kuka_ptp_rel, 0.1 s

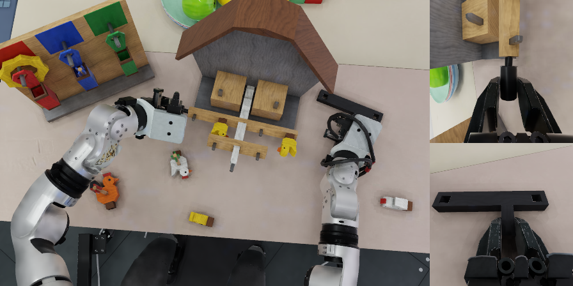R joints -32 -37 2 26 40 23 -16, 398 -316 10, 83 -30 -48, -33 -94 1, 14. L joints -61 42 -42 13 10 13 -55, 388 50 67, 45 -50 -74, -81 13 -57, 19. Camera 141 -49 820, 24 2 -97, 7 -100 0

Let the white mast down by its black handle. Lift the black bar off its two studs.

R: GRIP(0.0)
L: PTP_REL {A1 0.14, A2 0.16, A3 0.09, A4 -0.19, A5 -0.11, A6 0.21, A7 -0.05}
L: GRIP(0.0)
